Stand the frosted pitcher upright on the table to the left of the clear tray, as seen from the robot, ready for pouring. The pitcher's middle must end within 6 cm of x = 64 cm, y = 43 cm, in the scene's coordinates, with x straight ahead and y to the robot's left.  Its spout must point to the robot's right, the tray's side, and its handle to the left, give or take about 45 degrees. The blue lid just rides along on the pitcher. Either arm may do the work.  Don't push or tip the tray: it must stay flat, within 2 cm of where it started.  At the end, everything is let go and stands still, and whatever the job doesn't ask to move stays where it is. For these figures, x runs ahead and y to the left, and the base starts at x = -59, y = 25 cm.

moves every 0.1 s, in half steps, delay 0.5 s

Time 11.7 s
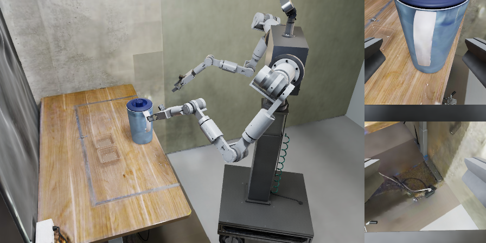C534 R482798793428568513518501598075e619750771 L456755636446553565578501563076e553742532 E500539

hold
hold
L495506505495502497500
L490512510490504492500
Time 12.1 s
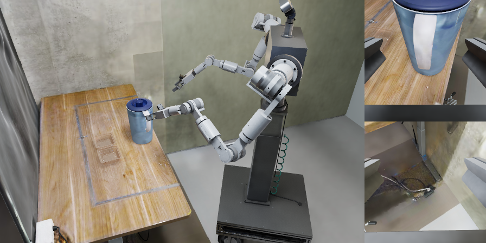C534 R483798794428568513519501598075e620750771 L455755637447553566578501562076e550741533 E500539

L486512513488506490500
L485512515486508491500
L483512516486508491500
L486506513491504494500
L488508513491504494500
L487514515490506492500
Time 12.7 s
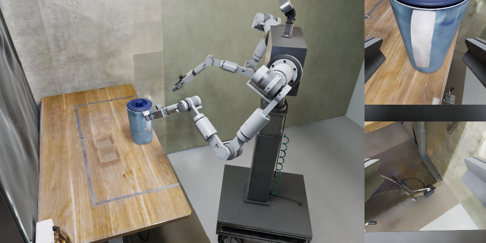C534 R483798794428568513519501598075e620750771 L454758639452560564580501560076e544739535 E500539

L485514515491506494500
L485516517489504494500
L487512515491504494500
L491510514495502497500
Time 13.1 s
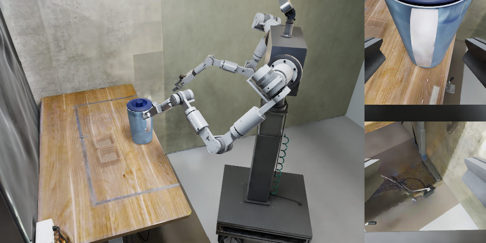C534 R483798794428568513519501598075e620750771 L451761642459569560583501556076e535733540 E500539

L491512514
L493514514500502498500
L494514511
L494512509
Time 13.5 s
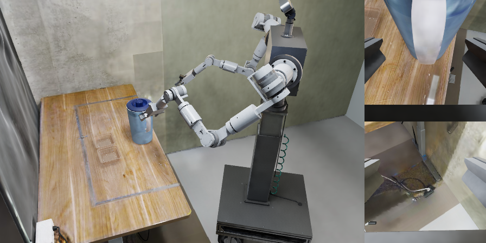C534 R483798794428568513519501598075e620750771 L448765645464575556585501553076e529728545 E500539

L494512509
L496510509
L495508507498500498500
L495508507
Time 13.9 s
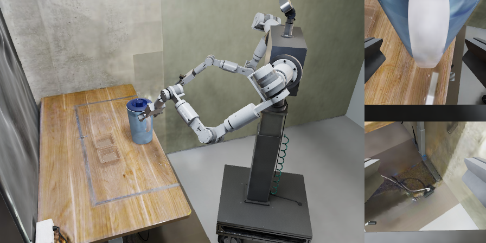C534 R483798794428568513519501598075e620750771 L446768647465576555585501552076e527726549 E500539

L497506507
L497506505
L498504502
L498504502
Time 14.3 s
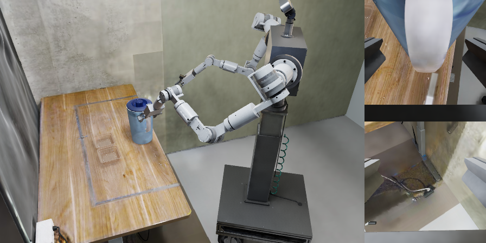C534 R483798794428568513519501598075e620750771 L445770649466576555585500553076e527726551 E500539

L499506504
L499504504
L497504505
L496506503
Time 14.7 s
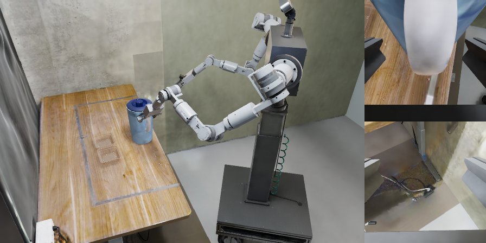C534 R483798794428568513519501598075e620750771 L444771650466577555585500552076e526726552 E500539

L498504502
L499504504
L499504504
L499504504
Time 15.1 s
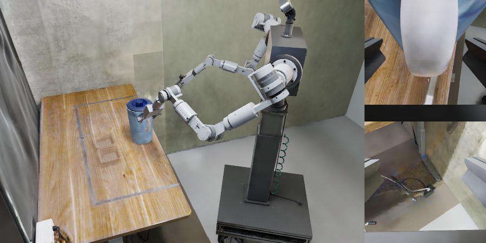C534 R483798794428568513519501598075e620750771 L444773651466577555585500552076e526726553 E500539

L497504505
L497506505
L498504502
hold
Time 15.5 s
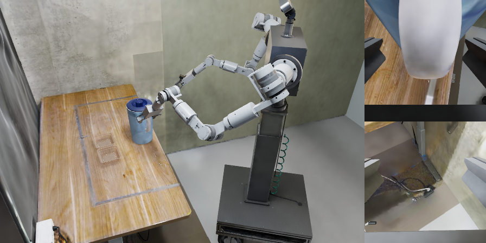C534 R483798794428568513519501598075e620750771 L444774652466577555585500552076e526725553 E500539

hold
hold
hold
L500500500500500500460
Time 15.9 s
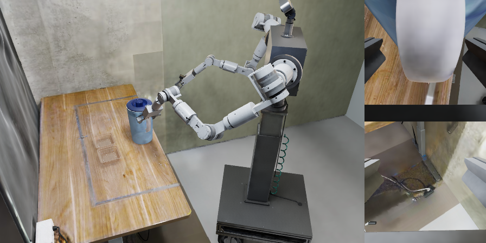C534 R483798794428568513519501598075e620750771 L443775652466577555585500552076e526725554 E500539

L500500500500500500460
L500500500500500500460
L500500502500500500460
L500500500500500500469
L500500500500500500469
L500500500500500500469
L500478500
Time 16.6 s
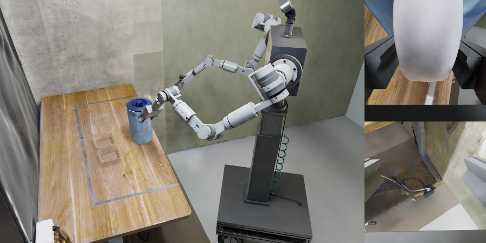C534 R483798794428568513519501598075e620750771 L443775653466577555585500552032e526725554 E500539

L500458500
L498426500
L498402500
L496394503
L498396502
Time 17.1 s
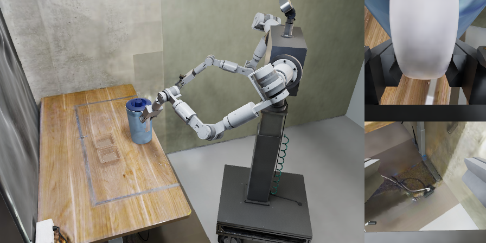C534 R483798794428568513519501598075e620750771 L444774652467577554585501552032e525724555 E500539

L498418500
L498442500
L498470500
L498490500
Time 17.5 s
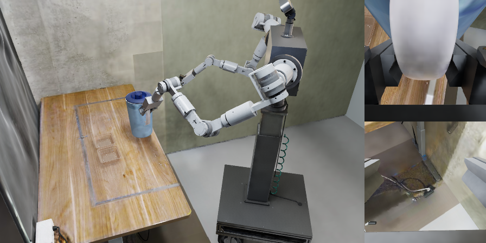C534 R483798794428568513519501598075e620750771 L444756653467577554586501552032e521719556 E500539

hold
hold
hold
L492500489e499498496
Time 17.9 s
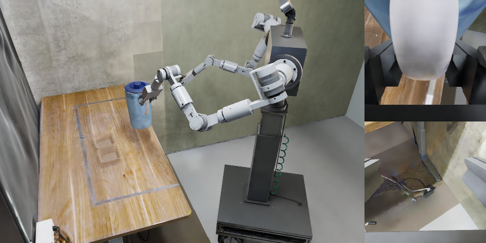C534 R483798794428568513519501598075e620750771 L444743653466577554586501552032e516714557 E500539

L469504458496498501490e497498486
L441510412494494501490e494496473
L422512371494492501490e493496457
L413516338494492499490e493494446
L416520313493492497490e493492438
L427522299495492497490e494490434
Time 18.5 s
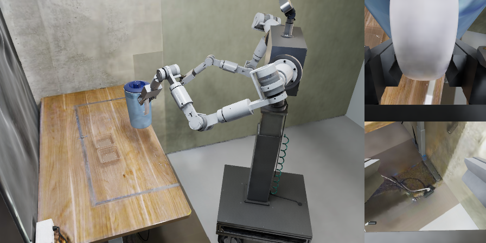C534 R483798794428568513519501598075e620750771 L441743649466577554585501552032e516713555 E500539

L444522293499496496490e498490431
L462522300e500490431
L479520312503498497490e504490432
L495516329506500499490e506488433
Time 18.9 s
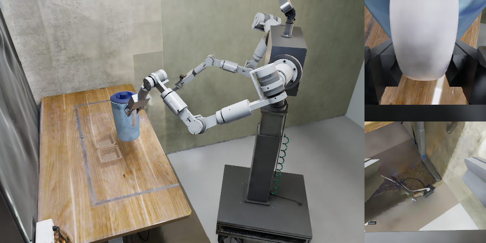C534 R483798794428568513519501598075e620750771 L423747616464580548583504556032e514712545 E500539

L507512358508502500490e508490441
L510508383509504502490e508490451
L512504412509504502490e506490460
L512500438509502502490e506494470
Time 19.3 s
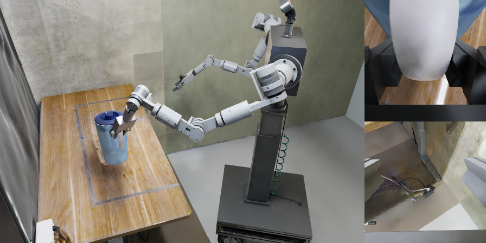C534 R483798794428568513519501598075e620750771 L415752573465581547582502557032e514710531 E500539

L507498466e505498483
L502500489e501498494
hold
hold
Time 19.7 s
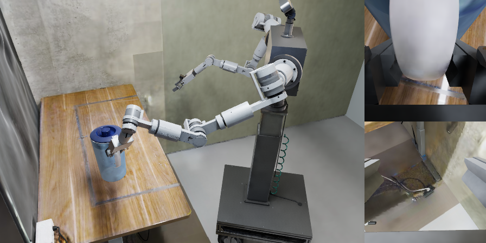C534 R483798794428568513519501598075e620750771 L417754547466577553584500554032e515708520 E500539

hold
hold
L500512500
L500524500
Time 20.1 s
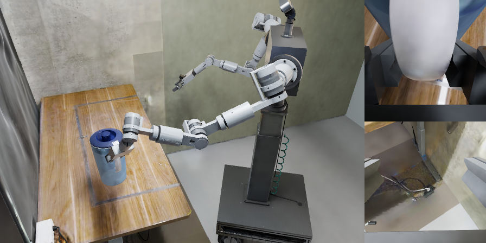C534 R483798794428568513519501598075e620750770 L418754542465576555584499554032e516707517 E500539

L502522502
L500522502
L500526500
L500526500
L500524502
L500522502
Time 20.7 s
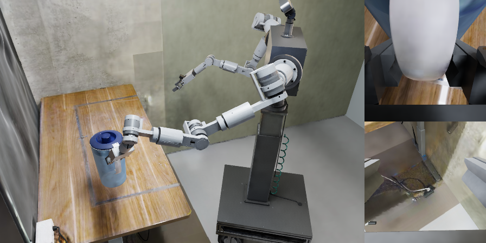C534 R483798794428568513519501598075e620750770 L418757541465576555584500554032e517708516 E500539

L500520500
L500518500502500502490
L500518502
L500516502
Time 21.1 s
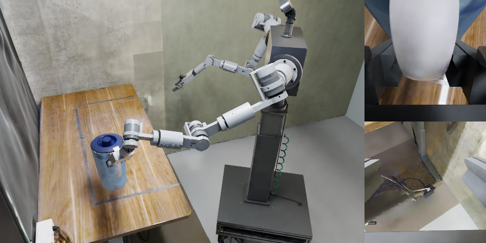C534 R483798794428568513519501598075e620750770 L418763542465576555584500554032e518709516 E500539

L500514502
L500512500
L500510500
L500510500
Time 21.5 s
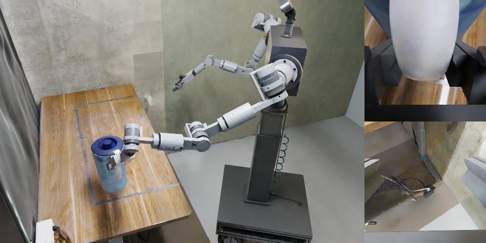C534 R483798794428568513519501598075e620750770 L418767541465575556584500554032e518711517 E500539

L500510502
L500506502
L500506500
L500506500
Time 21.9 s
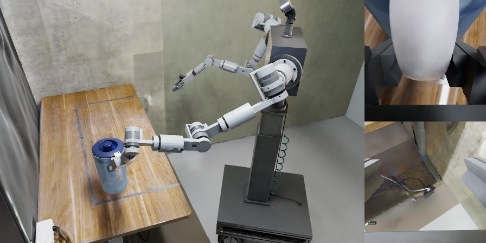C534 R483798794428568513519501598075e620750770 L418770541465575556584500554032e519711517 E500539

L500506500
L500506500
L500506502
L500506502
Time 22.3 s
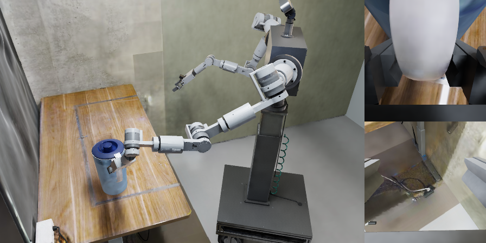C534 R483798794428568513519501598075e620750770 L418771542465575556584500554032e519712517 E500539

L500508502
L500508500
L500506500
L500506500
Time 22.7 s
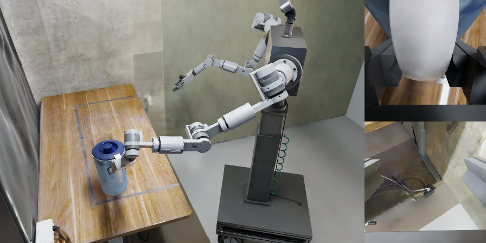C534 R483798794428568513519501598075e620750770 L418773542465575556584500554032e519712517 E500539

L500506500
hold
hold
hold
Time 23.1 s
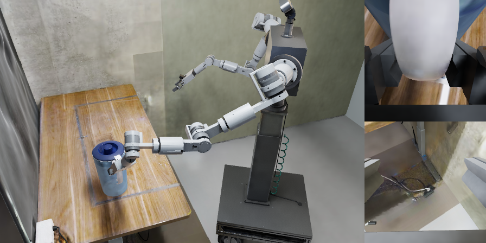C534 R483798794428568513519501598075e620750770 L418774542465575556584500554032e519712517 E500539

hold
L500500500500500500540
L500500502500500500540
L500500500500500500539
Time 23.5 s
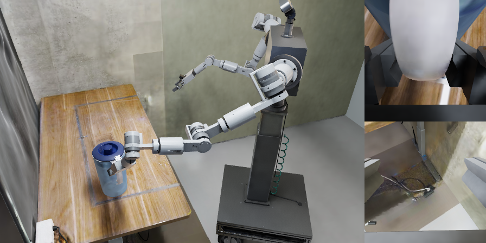C534 R483798794428568513519501598075e620750770 L417775542464575556584500554032e519712517 E500539

L500500500500500500520
L500498500500500500505
hold
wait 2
L505488493
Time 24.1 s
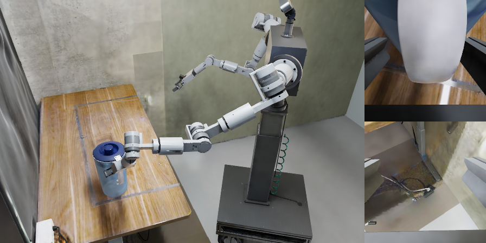C534 R483798794428568513519501598075e620750770 L417775542464575556584500554073e519712517 E500539

L511478483
L518458470
L526446458
L529442451
L529442453
L521456465
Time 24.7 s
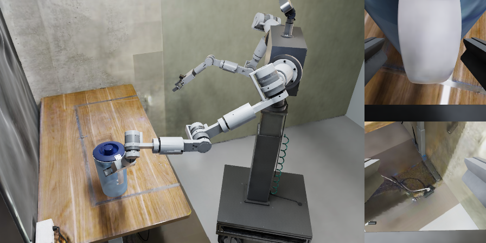C534 R483798794428568513519501598075e620750770 L418772541465575556585500553073e520712516 E500539

L515470474
L507484486
L502496498
hold
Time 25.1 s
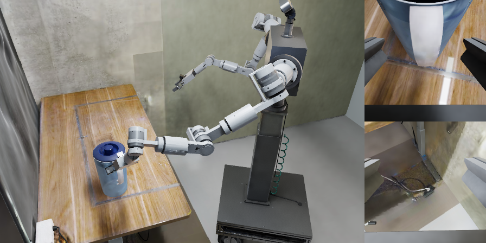C534 R483798794428568513519501598075e620750771 L424760532465575556585500553073e522712511 E500539

hold
hold
hold
hold
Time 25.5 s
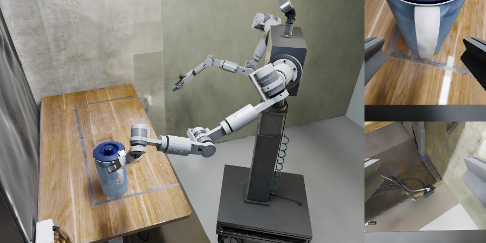C534 R483798794428568513519501598075e620750770 L426756528464575556585500553073e523711508 E500539

hold
hold
hold
hold
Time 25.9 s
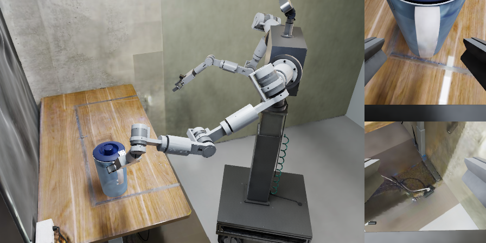C534 R483798794428568513519501598075e620750770 L426756528464575556585500553073e523711508 E500539

hold
hold
hold
hold
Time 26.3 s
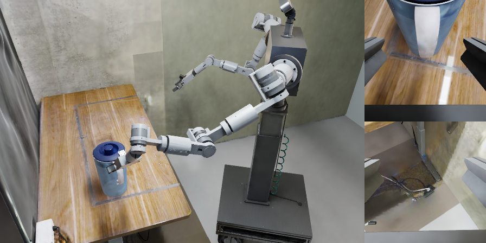C534 R483798794428568513519501598075e620750770 L426756528464575556584500553073e523711508 E500539

done
